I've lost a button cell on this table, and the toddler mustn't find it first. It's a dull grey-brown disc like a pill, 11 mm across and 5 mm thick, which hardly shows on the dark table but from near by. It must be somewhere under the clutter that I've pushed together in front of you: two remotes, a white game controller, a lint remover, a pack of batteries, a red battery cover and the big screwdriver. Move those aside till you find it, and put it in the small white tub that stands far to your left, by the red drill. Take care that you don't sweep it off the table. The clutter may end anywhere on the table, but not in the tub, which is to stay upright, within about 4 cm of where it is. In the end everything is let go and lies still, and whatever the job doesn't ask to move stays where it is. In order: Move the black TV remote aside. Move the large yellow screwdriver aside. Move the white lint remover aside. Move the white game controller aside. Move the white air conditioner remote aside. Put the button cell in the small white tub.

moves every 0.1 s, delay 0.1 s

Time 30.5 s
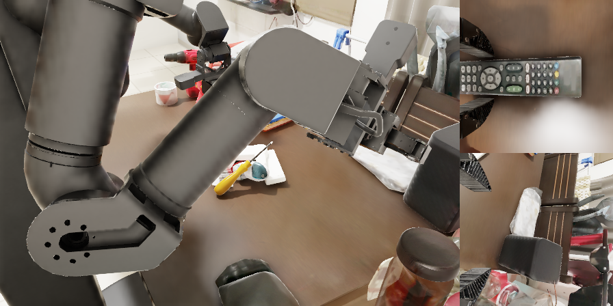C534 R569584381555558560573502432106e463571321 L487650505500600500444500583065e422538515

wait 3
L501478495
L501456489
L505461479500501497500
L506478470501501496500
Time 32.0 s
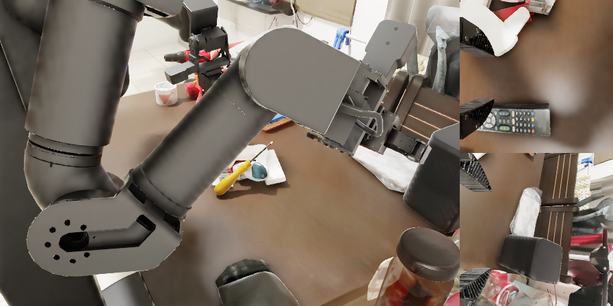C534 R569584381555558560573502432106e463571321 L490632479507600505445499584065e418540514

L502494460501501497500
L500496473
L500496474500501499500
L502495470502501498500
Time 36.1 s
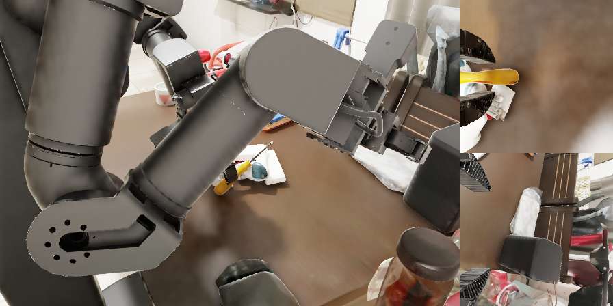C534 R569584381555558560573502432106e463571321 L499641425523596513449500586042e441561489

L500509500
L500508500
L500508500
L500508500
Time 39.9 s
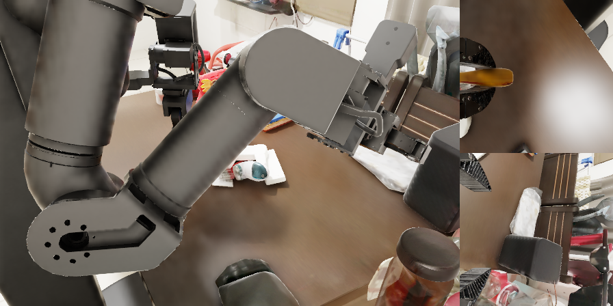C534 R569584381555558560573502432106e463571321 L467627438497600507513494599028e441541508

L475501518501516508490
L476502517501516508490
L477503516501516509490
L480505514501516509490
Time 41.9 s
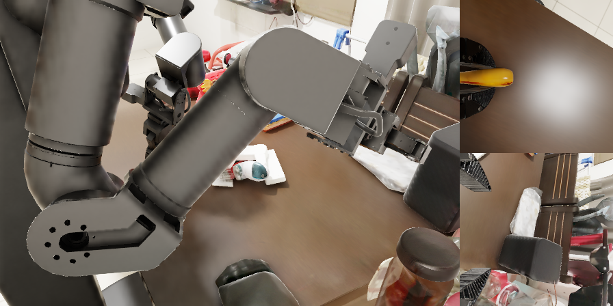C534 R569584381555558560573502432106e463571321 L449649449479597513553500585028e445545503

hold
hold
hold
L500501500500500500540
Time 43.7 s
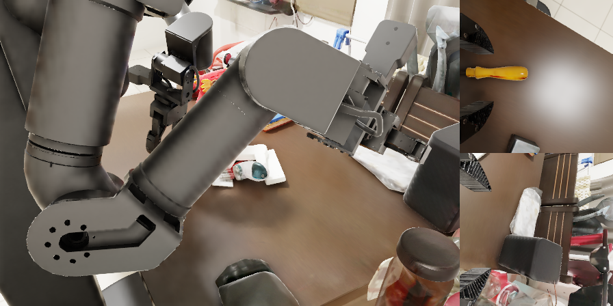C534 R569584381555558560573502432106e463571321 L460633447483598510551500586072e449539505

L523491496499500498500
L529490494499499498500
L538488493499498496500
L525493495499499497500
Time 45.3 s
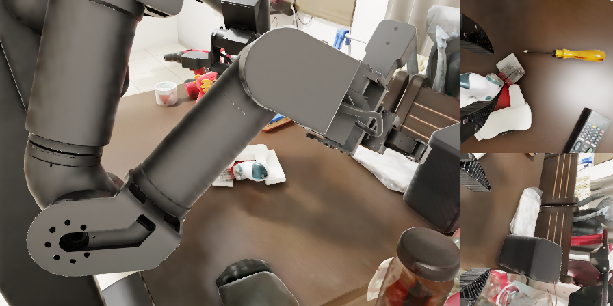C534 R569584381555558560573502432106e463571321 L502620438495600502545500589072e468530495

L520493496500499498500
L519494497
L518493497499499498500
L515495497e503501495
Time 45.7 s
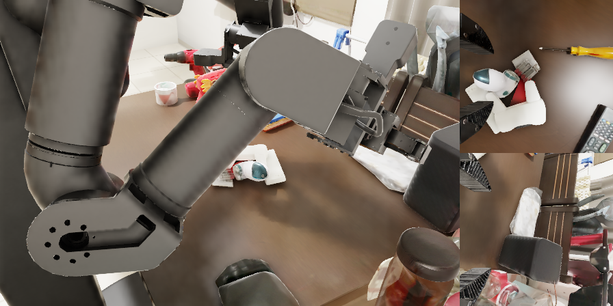C534 R569584381555558560573502432106e463571321 L510617436498600501544500590072e472529491

L512496498
L509497497499500499500
L508498498
L507498498
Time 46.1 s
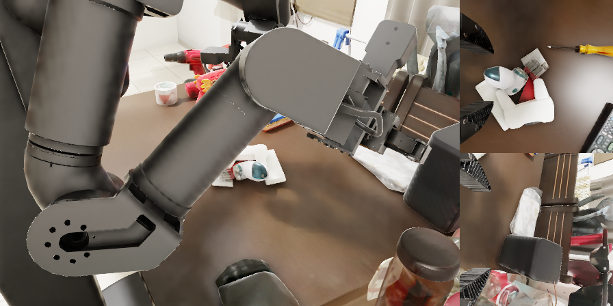C534 R569584381555558560573502432106e463571321 L514616436499600500544500590072e473528490

L507497498500500499500
L508497499
L506498499
L503499500
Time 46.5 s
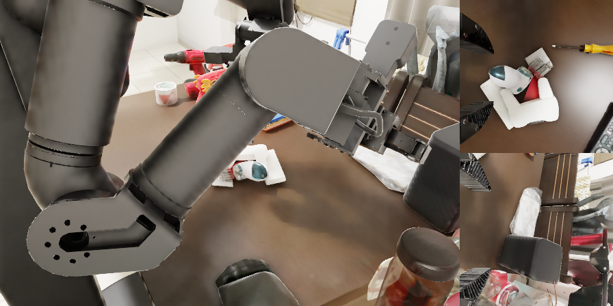C534 R569584381555558560573502432106e463571321 L516615435499600500544500590072e474528489

hold
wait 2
L501507498500506497500
L502516496501513494500
L498520492501516494500
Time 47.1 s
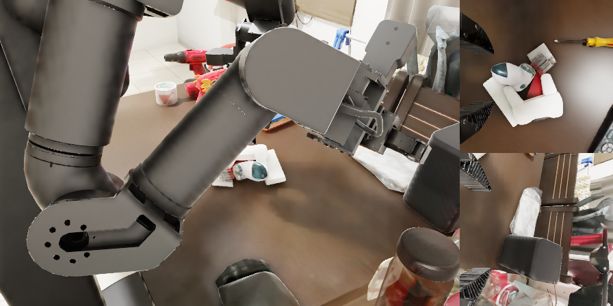C534 R569584381555558560573502432106e463571321 L518618436505600502551496586072e474529488

L497520491501517495500
L497520492501517495500e500502498
L498520492501516494500e501498501
L500525496502514494500
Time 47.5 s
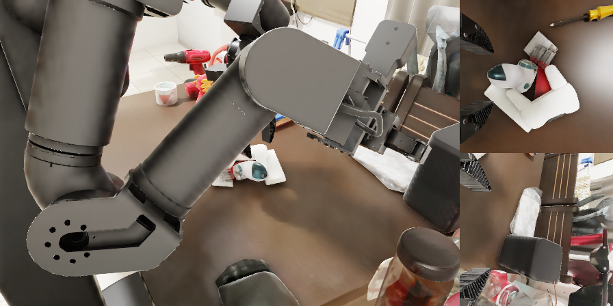C534 R569584381555558560573502432106e463571321 L518628433515599501571488570072e473533486

L500528497501511497500
L497521497501506499500
L498517498
L501517499
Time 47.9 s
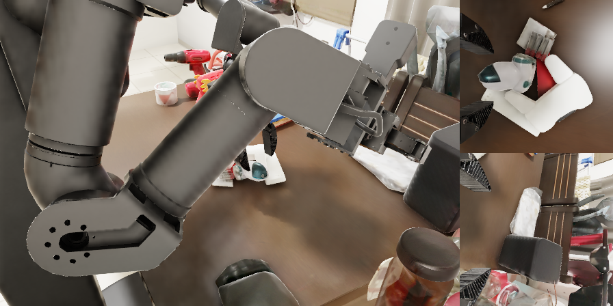C534 R569584381555558560573502432106e463571321 L519635432518598501576485564072e473535485

L500517500
L500514499
L499512499
L499510500
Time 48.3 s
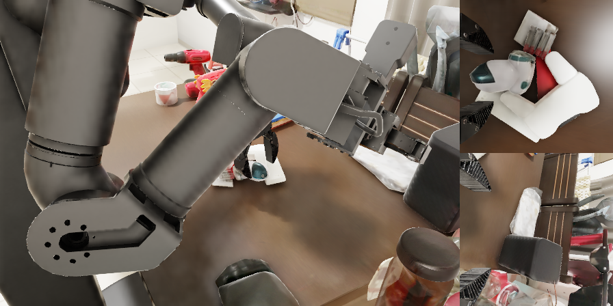C534 R569584381555558560573502432106e463571321 L520640432518598501576485564072e473536483

L499509500
L500509499
L499509499
L499508499
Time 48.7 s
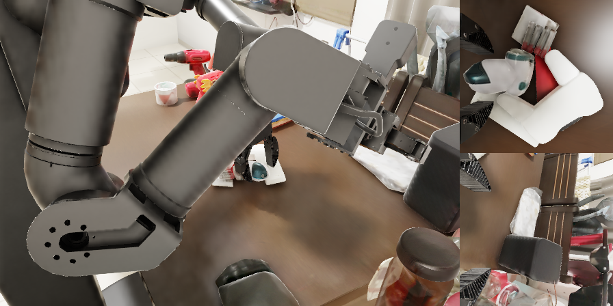C534 R569584381555558560573502432106e463571321 L520644432518598501576486564072e473538482

L499505500e496507499
L499502499e496506500
L498501498
hold
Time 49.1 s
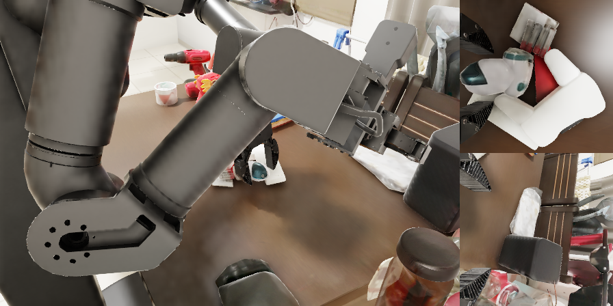C534 R569584381555558560573502432106e463571321 L520645432517598501576486564072e473539481

hold
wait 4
L500500500500500500460
L500500500500500500460
L500500500500500500460
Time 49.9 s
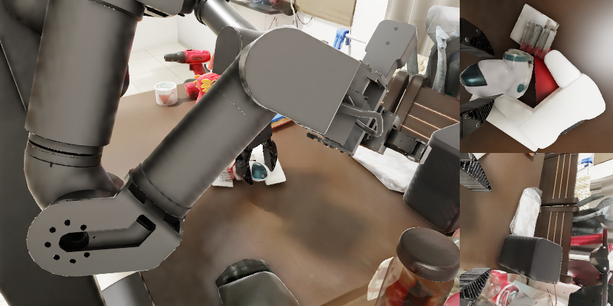C534 R569584381555558560573502432106e463571321 L520645432517598501576486564052e473539481

L500500500500500500460
L500500500500500500460
L500500500500500500460
hold
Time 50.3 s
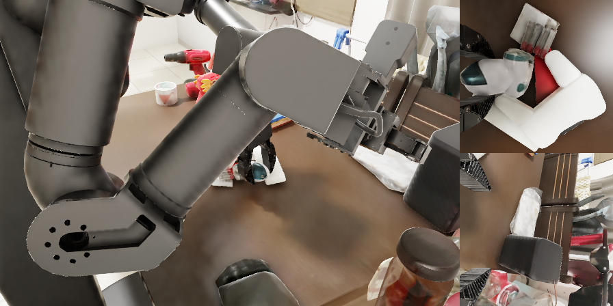C534 R569584381555558560573502432106e463571321 L520645432517598501576486564052e473539482

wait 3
L498479497
L496457494
L491453481499498499490
L484461473499494499490
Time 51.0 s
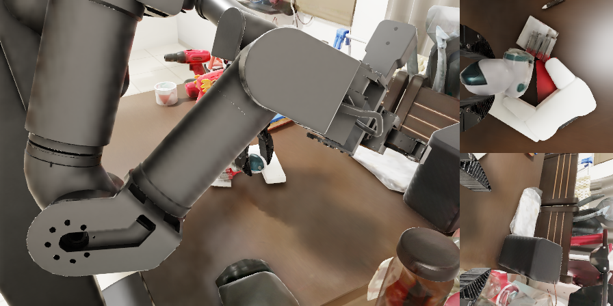C534 R569584381555558560573502432106e463571321 L517632429518598503574485565052e473538483

L475481468498493500490e500505494
L475495468498493500490e500506493
L476501475500494500490
L475502473500493501490
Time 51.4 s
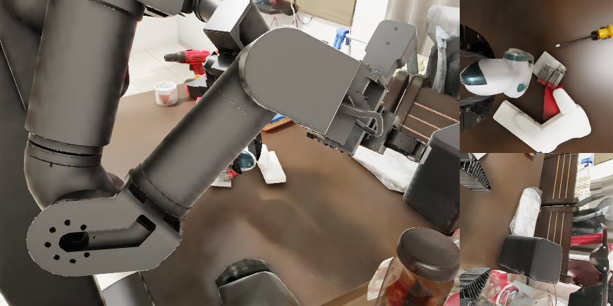C534 R569584381555558560573502432106e463571321 L507627417518598504565485574052e472542480

L473503471500493501490
L473504471500494501490
L475511474499494501490
L477517475499493500490e484527484
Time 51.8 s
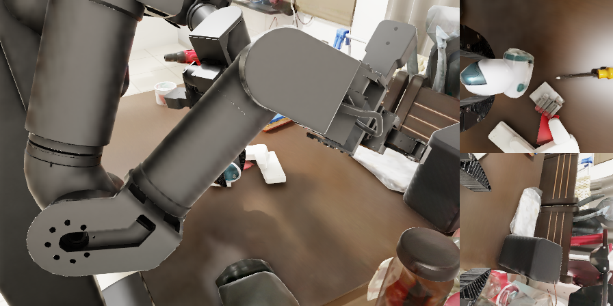C534 R569584381555558560573502432106e463571321 L498630406517598506557485581052e469549475

L479518479500494500490e483527484
L484510484499496501490
L494511493
L498516497
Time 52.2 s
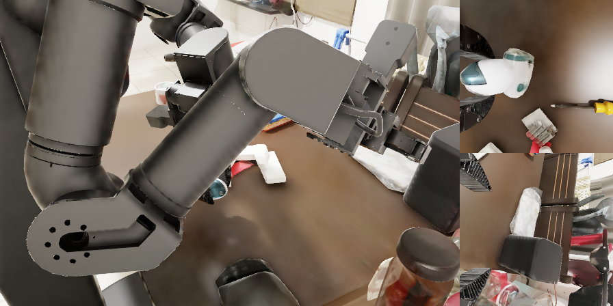C534 R569584381555558560573502432106e463571321 L494635402517598506553486583052e465555472

L497517497
L498513497
L499510498
L499508498e493509495
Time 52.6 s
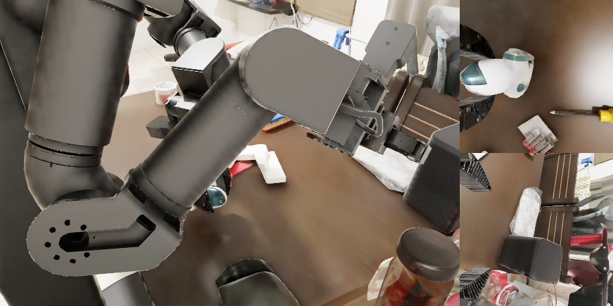C534 R569584381555558560573502432106e463571321 L493641401517598506553486583052e464557470

L498508498e491510494
L498507497
L499507499
L500506499
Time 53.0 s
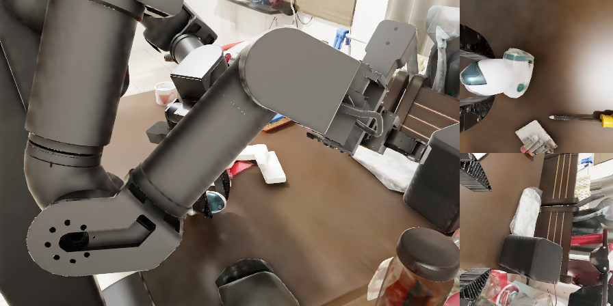C534 R569584381555558560573502432106e463571321 L493644401517598506553486583052e462559469

L499503499
L499501499
hold
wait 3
L500500499500501500523
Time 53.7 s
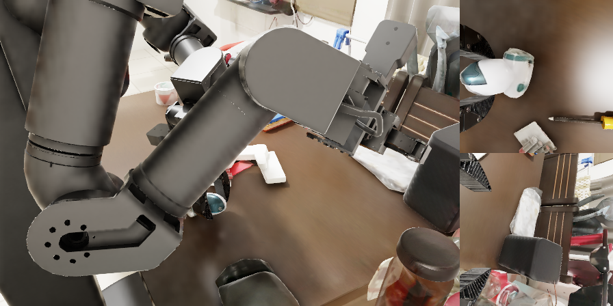C534 R569584381555558560573502432106e463571321 L493644401516598506553486583052e462559468

L500500499500501500524
L500500499500500500521
L501500500500500500509
hold
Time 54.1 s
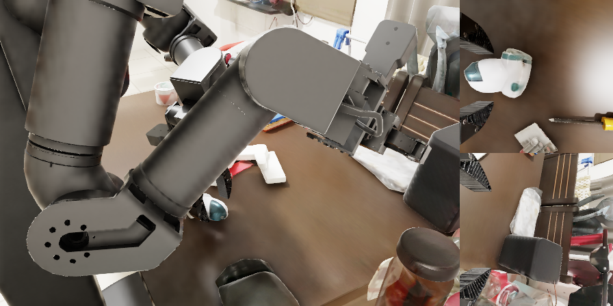C534 R569584381555558560573502432106e463571321 L493644400516598506554486583074e462559468

hold
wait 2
L501480504
L502459508
L508463518499497500500
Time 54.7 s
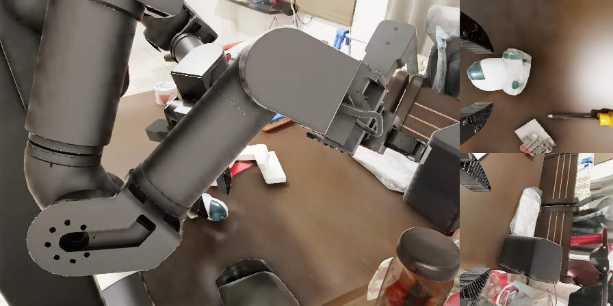C534 R569584381555558560573502432106e463571321 L492637402516599506554486583074e462558471

L511478528498494500500
L510486531498493500500
L510488530498493500500
L510491532498493501500
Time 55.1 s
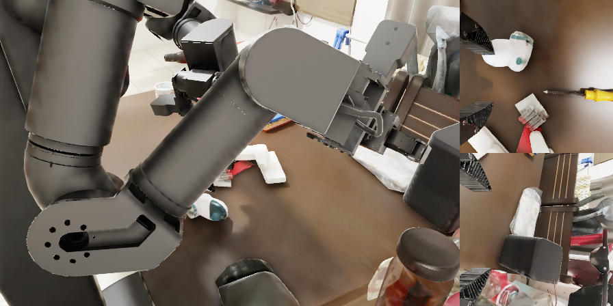C534 R569584381555558560573502432106e463571321 L496630413515599505547489588074e460554481

L511493533498493501500
L511493533498493500500
L510492534498493500500
L510493533498493501500
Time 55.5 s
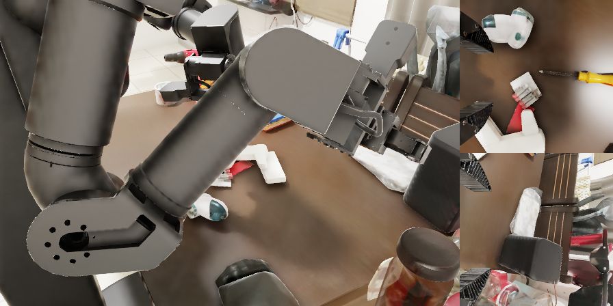C534 R569584381555558560573502432106e463571321 L500627428513599503537492592074e456550492

L511492533498493501500
L511492535498493500500
L511493534498493500500
L510493533498493501500
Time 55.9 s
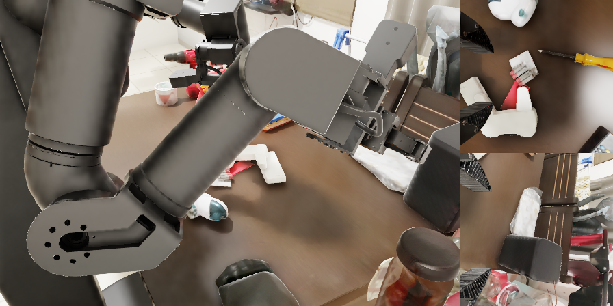C534 R569584381555558560573502432106e463571321 L503624441512599501529496596074e452545499

L511493534498493501500
L510493532499494500500
L507495520500496500500
L505497516499497500500
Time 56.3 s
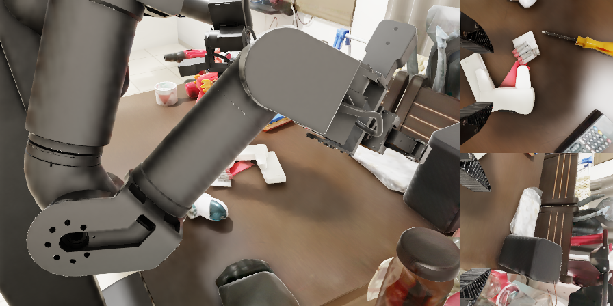C534 R569584381555558560573502432106e463571321 L506622451511599501522497597074e449542504

L504497516499497500500
L505497518500496500500
L505497512499497500500
L504497511
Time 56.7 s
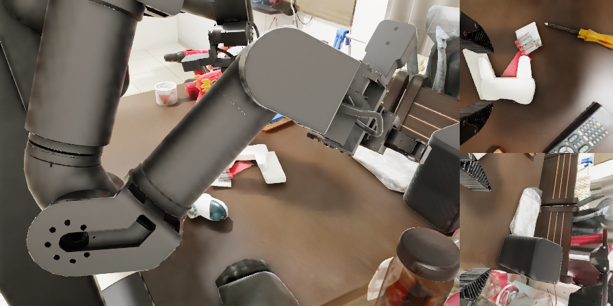C534 R569584381555558560573502432106e463571321 L508621456511599499519499598074e448540506

L503497510500498500500
L503498509
L502498508499498500500
L502498508
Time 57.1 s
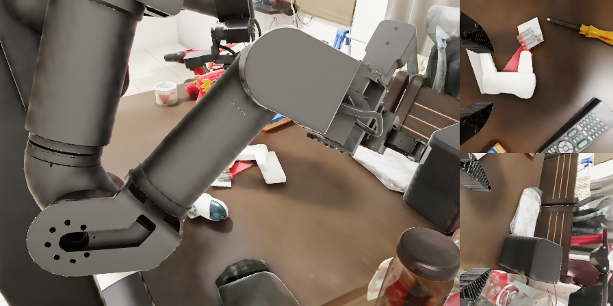C534 R569584381555558560573502432106e463571321 L508621459511599498517500599074e447539507

L502499508500498500500
L502499504
L501499502
hold
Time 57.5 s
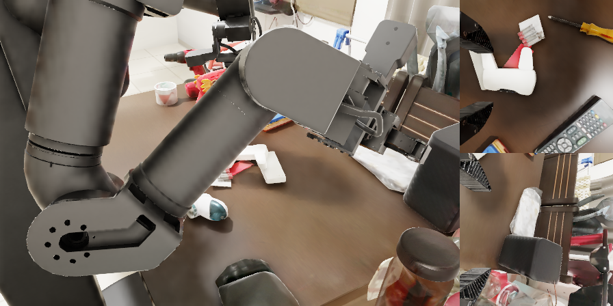C534 R569584381555558560573502432106e463571321 L509621461510599499516500599074e446539507

hold
L502514502500501499500
L502529503499502497500
L498530501499502498500
L498529500499502499500
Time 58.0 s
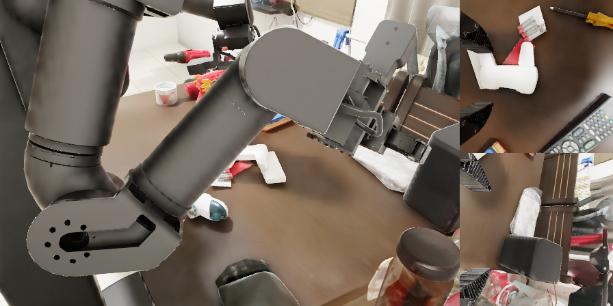C534 R569584381555558560573502432106e463571321 L510629462514599498518499598074e445542506

L502530500
L501529499500501499500
L499517498
L498514497
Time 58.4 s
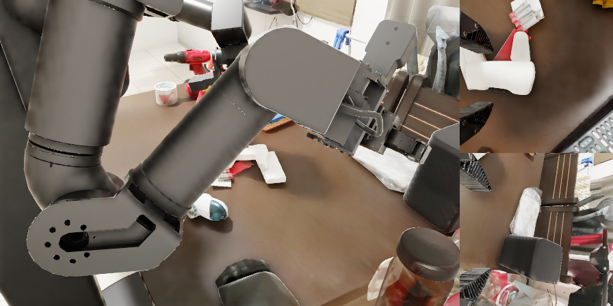C534 R569584381555558560573502432106e463571321 L511638463516599498519499598074e445545504

L501515497
L499516498
L499513498
L499510498
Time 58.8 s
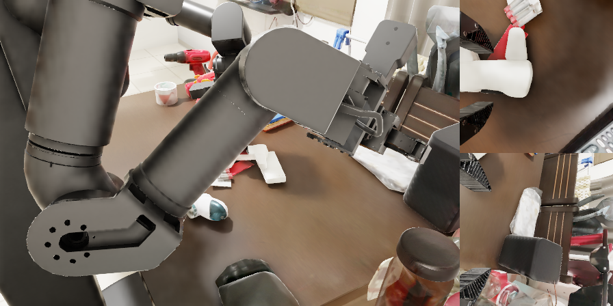C534 R569584381555558560573502432106e463571321 L512643462516599498519499598074e445547502

L499509498
L499509499
L499509498
L499509498
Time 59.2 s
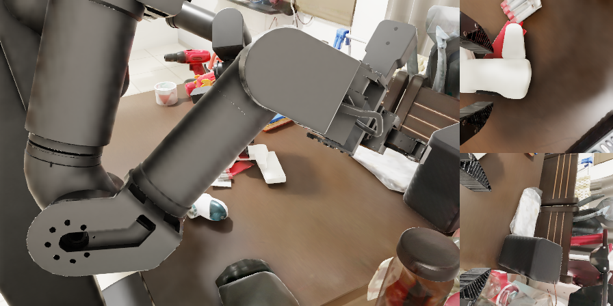C534 R569584381555558560573502432106e463571321 L513647462516599498519499598074e446548501

L499506498
L498503499
L499501498
L499501498
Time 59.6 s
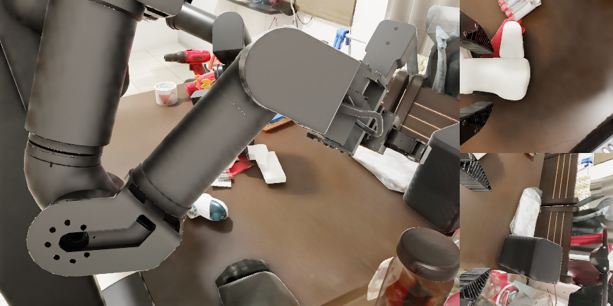C534 R569584381555558560573502432106e463571321 L512648462516599498519499598074e446548501

L499501498
L498501499
L498501499
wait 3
L500500500500500500460
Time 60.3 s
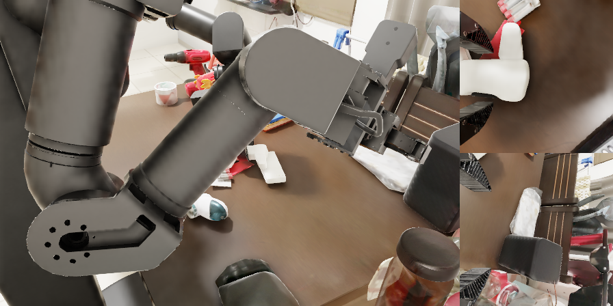C534 R569584381555558560573502432106e463571321 L512648462516599498519499598070e446548501

L500500500500500500460
L500500500500500500460
L500500500500500500460
L500500500500500500460
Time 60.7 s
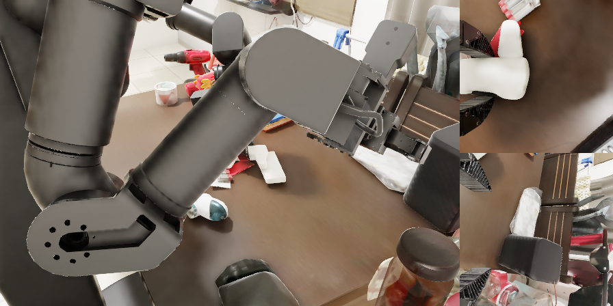C534 R569584381555558560573502432106e463571321 L512648462516599498519499598059e446548501

L500500500500500500460
hold
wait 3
L502477501
L504454502
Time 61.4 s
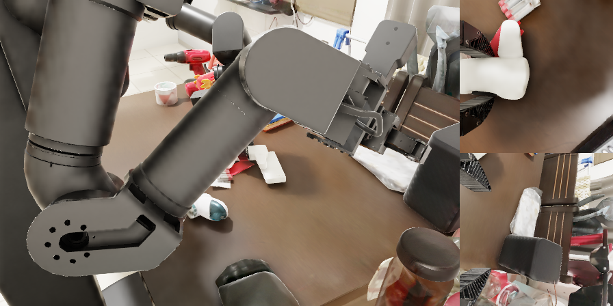C534 R569584381555558560573502432106e463571321 L511643461514599498519500598059e446547502

L516455506499494499490
L520471508499489499490
L515486508499484501490
L513491505499482501490
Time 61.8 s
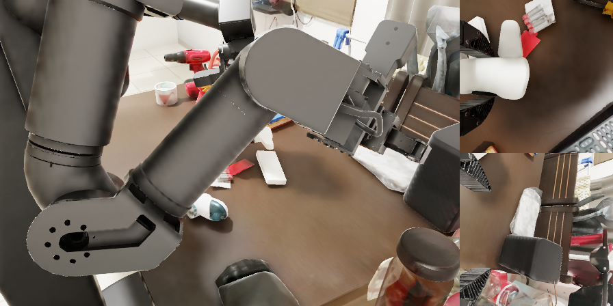C534 R569584381555558560573502432106e463571321 L517632464514599499502501600059e447545503

L512495504499481501490
L512497503498481501490
L513498504498480501490
L514499506499480502490
